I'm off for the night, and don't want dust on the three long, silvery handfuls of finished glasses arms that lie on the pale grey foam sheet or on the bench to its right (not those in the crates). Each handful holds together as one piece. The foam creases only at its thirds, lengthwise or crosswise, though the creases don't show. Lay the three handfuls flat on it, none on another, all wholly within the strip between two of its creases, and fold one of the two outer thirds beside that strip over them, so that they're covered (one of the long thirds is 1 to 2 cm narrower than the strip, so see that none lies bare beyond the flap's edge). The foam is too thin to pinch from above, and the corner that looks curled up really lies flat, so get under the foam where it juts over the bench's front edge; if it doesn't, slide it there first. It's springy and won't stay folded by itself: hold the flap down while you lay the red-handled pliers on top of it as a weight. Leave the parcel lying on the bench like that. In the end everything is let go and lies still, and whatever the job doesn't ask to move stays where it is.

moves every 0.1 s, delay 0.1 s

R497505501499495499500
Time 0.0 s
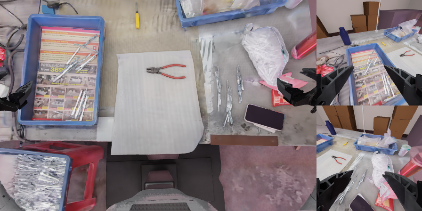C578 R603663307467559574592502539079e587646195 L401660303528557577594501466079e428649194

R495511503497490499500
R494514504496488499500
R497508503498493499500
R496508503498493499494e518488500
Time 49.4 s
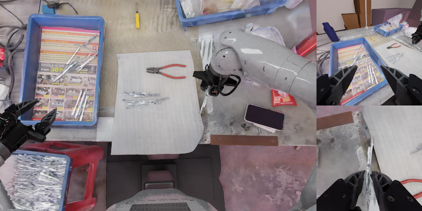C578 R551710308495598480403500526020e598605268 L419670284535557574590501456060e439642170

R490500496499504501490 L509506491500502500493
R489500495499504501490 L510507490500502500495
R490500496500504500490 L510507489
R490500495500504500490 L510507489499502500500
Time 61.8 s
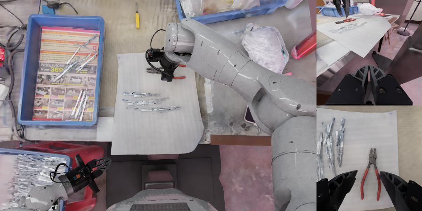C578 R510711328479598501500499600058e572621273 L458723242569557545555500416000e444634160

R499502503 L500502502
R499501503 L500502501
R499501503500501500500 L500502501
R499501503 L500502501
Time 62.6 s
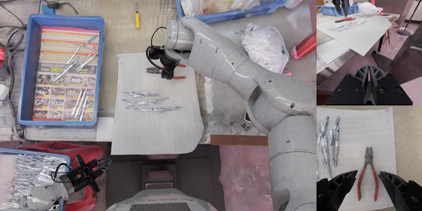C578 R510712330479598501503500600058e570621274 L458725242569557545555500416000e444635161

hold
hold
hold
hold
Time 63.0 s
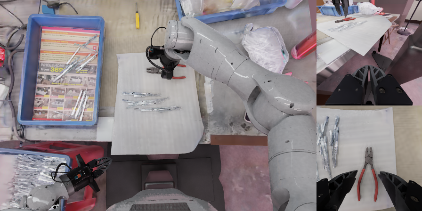C578 R510712331479598501503500600058e570621274 L458725242569557545555500416000e444636162

hold
R499503499 L503500505
R499506499 L507500510
R500508499 L510499513
R500507499 L510498512
R500507499 L510498512
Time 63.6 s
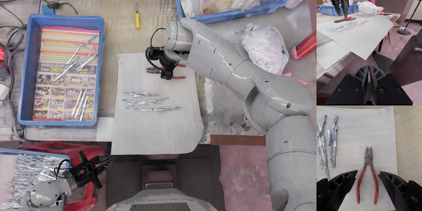C578 R509714331479598501503499600058e569622274 L461725245569558544554500416000e445637163

R500507499 L510498512
R500507499 L510497513
R500507499 L510497512
R500506499 L506492508
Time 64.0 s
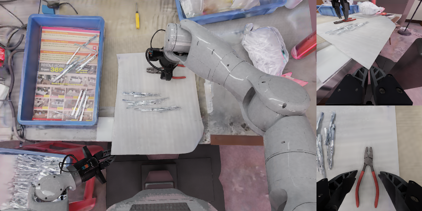C578 R509716331479598501503499600058e568623273 L464725250569558544554500416000e446638164

R501505498 L503487503
R501505498 L501484501
R501505499 L500484500
R501505499 L500485500
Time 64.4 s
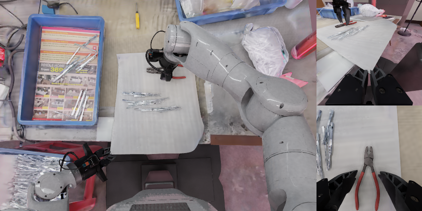C578 R509717331479598501503499600058e567623273 L465720252569557545554501416000e447637163

R500503499499500500460 L500486501
R500502498499500500460 L500485502
R500501499500500500460 L500485502
R501501499500500500466 L500485502
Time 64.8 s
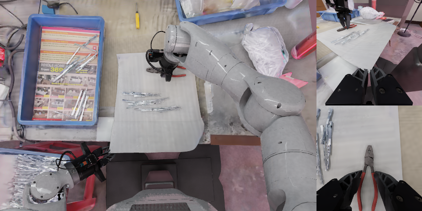C578 R509718331479598501503500600034e566624273 L465715252569557545554501416000e447635161

R501501499500500500466 L500485502
R501501499500500500466 L500486504
L500486505
L500486506
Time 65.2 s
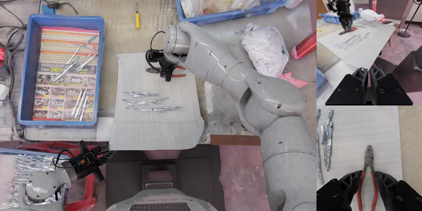C578 R509718330479598501503500600034e566624273 L465709254569557545554500416000e447634160

L499486506
L499487506
L499488507
L500488509
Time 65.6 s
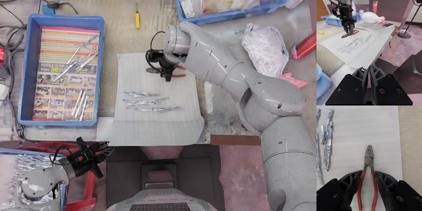C578 R509718330478598501503500600034e566624273 L465704256569557545554500416000e446634160

L500487511
L500487511500500501500
L500488510
L500489511500501502500
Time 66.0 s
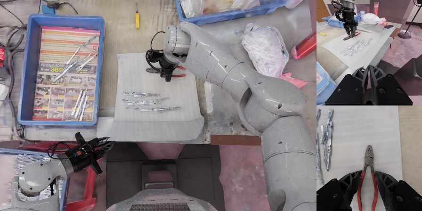C578 R509718330478598501503500600034e566624273 L465700260568558544555500416000e445635161

L500491512499501502500e488503506
L502491513499501502500e487503506
L503491513499501502500
L502491513499501502500
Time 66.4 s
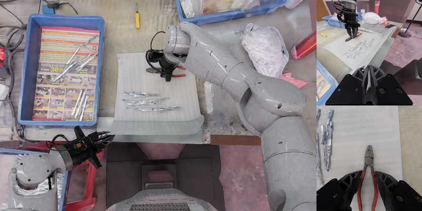C578 R509718330478598501503500600034e566624273 L465697265567561543554500416000e442636163

R501497500 L502492514499501503500
R501495500 L502493515
R500492501 L503493515500501502500
R498490502 L502495514499501503500e487505512
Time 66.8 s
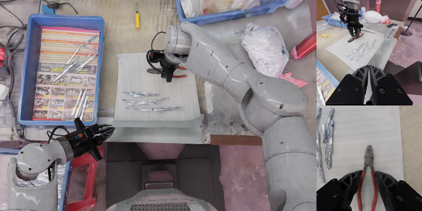C578 R510718330479598500503500600034e567623273 L466694270565564541553500415000e439639167

R497488503 L503494514e486505512
R497487503 L503496514499501502500
R497486503 L502498515499501502500
R497485503 L502499515499501502500
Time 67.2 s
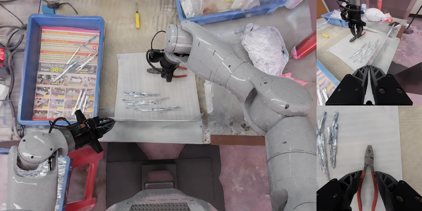C578 R510715329479598500503501600034e569623273 L466693276563567539553500415000e434641172

R497484503 L502500514499501502500
R497485503 L502500513499501502500
R496486502 L502501513498501502500
R496486500 L502503513498501503500e488504517
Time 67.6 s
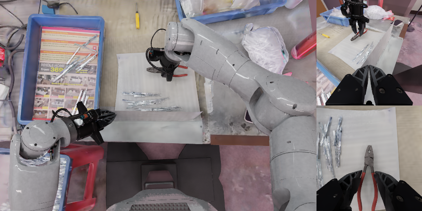C578 R510711328479598500503501600034e572621273 L466693282561570537552501414000e432644178

R495485499 L502503514499501503500e488503517
R496485499 L502504513499501502500
R496487501 L502503510
R496491502 L501504510499500502500
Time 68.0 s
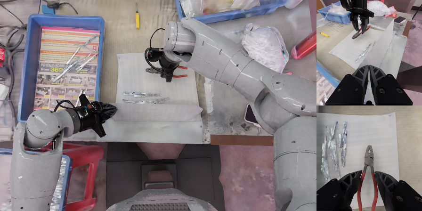C578 R509708326479598500503501600034e574620273 L467695287559573535551501414000e428646185

R497493503 L501506511498501503500
R497494503 L502507513498501503500
R497494503 L502507512498501503500
R497493503 L502508511498501503500
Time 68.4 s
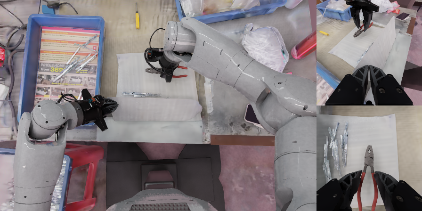C578 R509707326479598500503501600034e575620273 L467697291556576533550501413000e427648191

R497493503 L502509510498501503500
R497494503 L502509509498501503500
R497494503501499500490 L502507507498501503500e493500512
R497494502 L502507506498501503500e493499512
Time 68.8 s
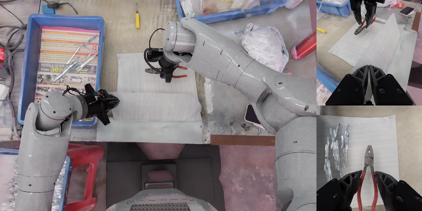C578 R509706326479598500503501600034e575620273 L467701295552580530549501413000e426649197

R497494502 L502508505498501503500
R497495502 L501508505498501503500
R498495503 L501505504
R498495503 L501505503498500503500
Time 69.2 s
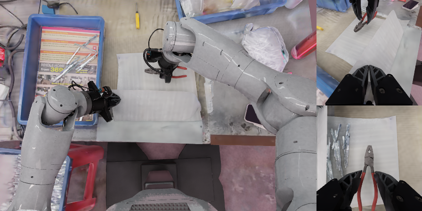C578 R508706325480598500502501600034e575620273 L468704298549583528548501412000e424649201

R498495503 L501506503498501504500
R498495502 L502506503498501503500
R499496501 L501505502
R499498501 L501504501498501502500
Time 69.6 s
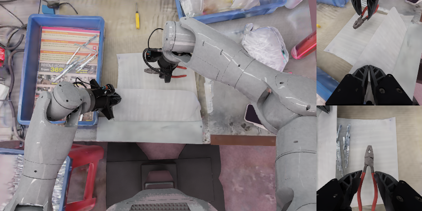C578 R508705325479598500502500600034e575619273 L468707299546585525547501412000e424649205

R499498501 L501504501498501503500
R498498500500499501490 L502504502498501504500
R498498500 L502503501498501503500e494498508
R499498500 L501502501498501502500e494497508
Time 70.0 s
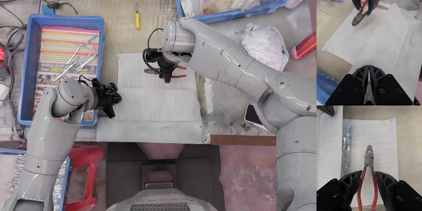C578 R508705325479598500501500600034e575619273 L468708300542588522546501411000e423649208

R499497500 L500504501498501503500
R499498500 L501503501
R499498500 L502503501
R499498499 L501504501
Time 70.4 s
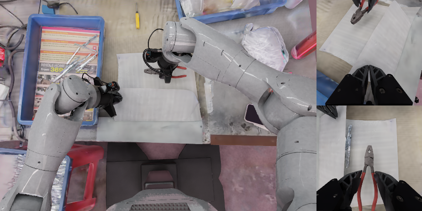C578 R508705325479598500501500600034e576619273 L468709300539590520545500411000e422649211

R499498499 L501503501
L502503501
R499499499500499500490 L502503501
R499499498 L502504501
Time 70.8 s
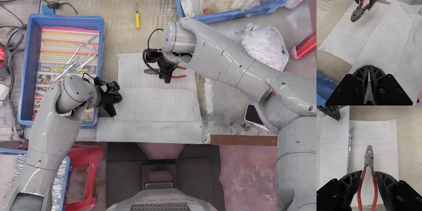C578 R508704324479598500501500600034e576619273 L468711301539590520545500411000e422649211

R499499498 L502503501
L502502501
hold
hold
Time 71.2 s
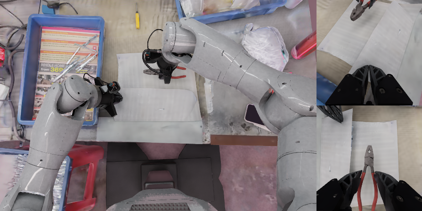C578 R507704324479598500500500600034e576619273 L468712301539590520545500411000e423649211

hold
R499500494501500500490
R499500488503500500490
R498501484503499500490
R498501483
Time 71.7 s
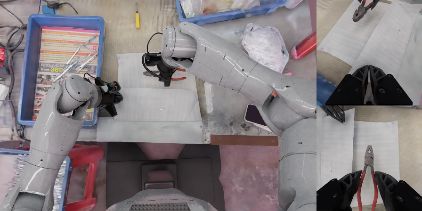C578 R507704321479598503500497600034e579620272 L468712301539590520545500411000e423649211

R498500488501500500490
R499500489502500500490
R498500487503499500490
R498501484503499500490
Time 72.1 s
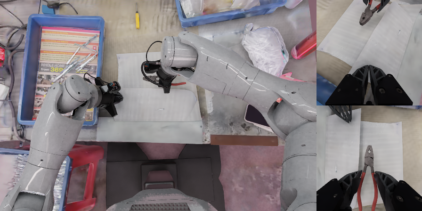C578 R507703316480598506500494600034e582621269 L469712301539590520545500411000e423649211

R498501483503500501490
R499501488
R499501488501500500490
R499500488503500500490
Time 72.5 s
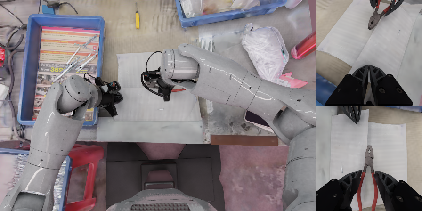C578 R507704311479597509500490600034e585623266 L469712301539590520545500411000e423649211

R497500484503499500490
R498501484502499500490
R498502484503499501490
R499503484503500500490
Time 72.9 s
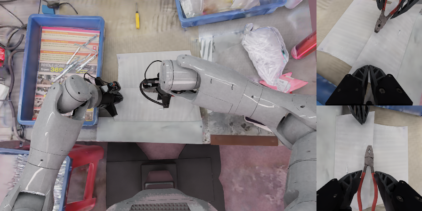C578 R506703306479597514499485599034e588625264 L469712301539590520545500411000e423649211

R498503483503500500490
R497502487
R499506488502499500490
R500509491504500500490
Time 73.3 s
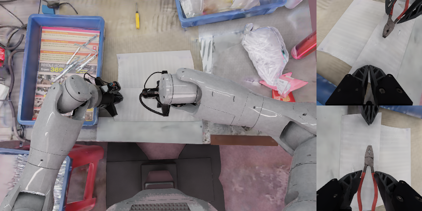C578 R506704301479596518498481598034e590628260 L469712301539590520545500411000e423649211

R499512488503500500490
R499508490
R500507494e498511489
R500509498502500499490e497512489
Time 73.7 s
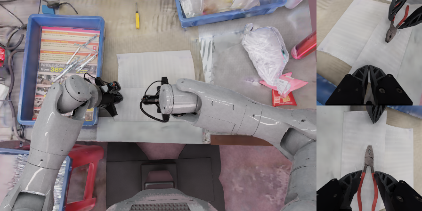C578 R506708298479595522498477597034e590630257 L469712301539590520545500411000e423649211

R497511495
R498507496
R499506498
R498507499
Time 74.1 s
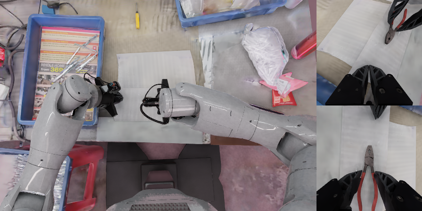C578 R506711297480595523498476597034e590633254 L469712301539590520545500411000e423649211

R498505499
R498502499500500501516
R498501499500500501516
R499501499500500500513
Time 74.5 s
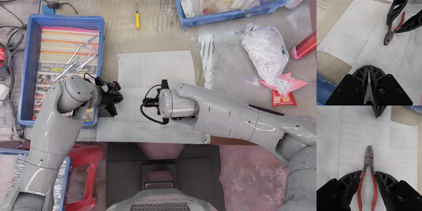C578 R506712298479595524498475597041e589634254 L469712301539590520545500411000e423649211

hold
hold
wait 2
R500488496
R500475493
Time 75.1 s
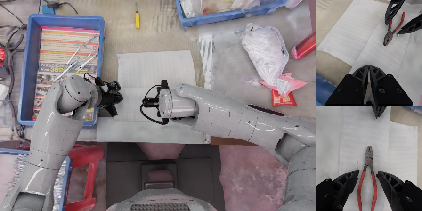C578 R506711297479595523498476597049e589634253 L469712301539590520545500411000e423649211

R499481497
R499493494498502502500e496513484
R499499497
hold
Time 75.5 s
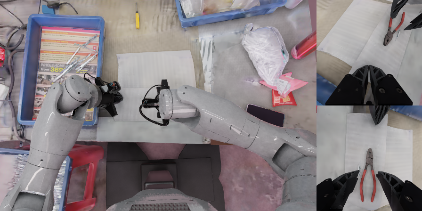C578 R506706296479595523498476597049e589639247 L469712301539590520545500411000e423649211

hold
hold
R515485500496500503505 L498481496
R529470499491500506505 L496463493
R537461505491500507507 L491456491503499496518
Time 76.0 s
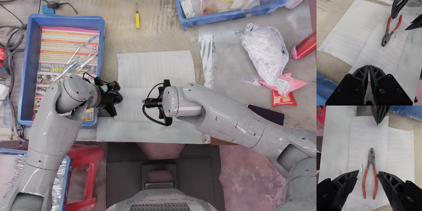C578 R509703294475595517498482598052e593637246 L468707300540590519545499411000e422649210

R536460506491500508505 L489458488505498491518
R537461506491500507507e526480490 L484462484506497489535
R537462506491500507505e523480491 L482463482507496488524
R522478504495501504500 L487479488504497493513e492490475
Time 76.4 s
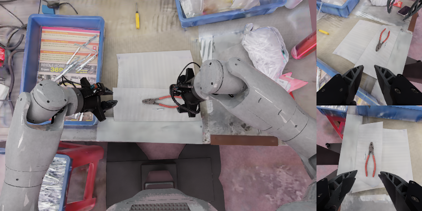C578 R523687294464593501497498600060e604628244 L465690295551582527547500412033e418645201

R510494505 L494494495e492493492
L498500498
hold
hold
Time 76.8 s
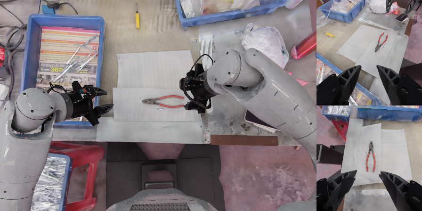C578 R527684295463593499499500600061e607625242 L462687293553579530549500413040e416643195

hold
hold
hold
hold
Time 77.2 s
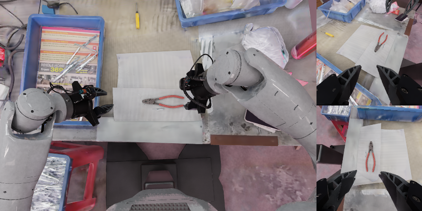C578 R527683295463593500499500600061e607625243 L462687293553579530549500413040e416643195

hold
hold
hold
hold
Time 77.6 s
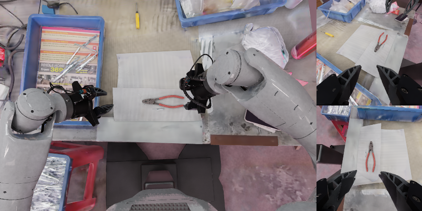C578 R527683295463593500499500600061e607625243 L462687293553579530549500413040e416643195

hold
hold
hold
hold
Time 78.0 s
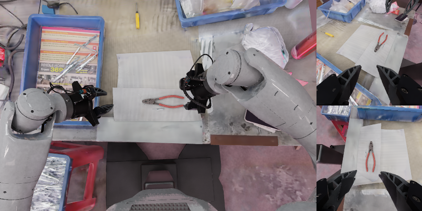C578 R527683295463593500499500600061e607625243 L462687293553579530549500413040e416643195

done
